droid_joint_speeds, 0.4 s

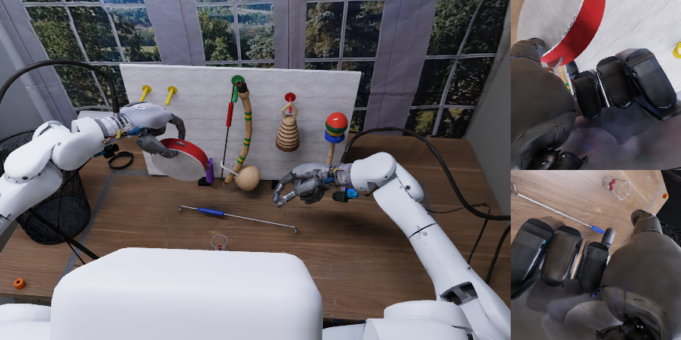R joints -37 -43 -19 -104 5 -21 55, 506 -94 185, -46 71 -53, -83 -14 54, 30, tips -45 -148 227, -41 -186 226, -17 -149 123, 4 -150 118, 19 -160 112. L joints 40 67 11 -120 16 -4 -29, 569 154 318, 24 -24 -94, 94 -18 28, 30, tips -68 140 224, -70 183 225, -34 144 125, -13 145 122, 3 153 114. Camera -144 -37 954, 71 0 -71, 0 -100 0

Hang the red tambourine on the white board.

[0.00, 0.00, 0.00, 0.00, 0.00, 0.00, 0.00, 0.65, 0.000, 0.000, 0.000, 0.000, 0.000, 0.000, 0.000, 0.000, 0.000, 0.000, 0.000, 0.000, 0.000, 0.000, 0.000, -1.06, -0.29, 0.50, 0.78, -0.06, -0.08, -0.75, 1.00, 0.000, 0.000, 0.000, 0.000, 0.000, 0.000, 0.000, 0.000, 0.000, 0.000, 0.000, 0.000, 0.000, 0.000, 0.000]
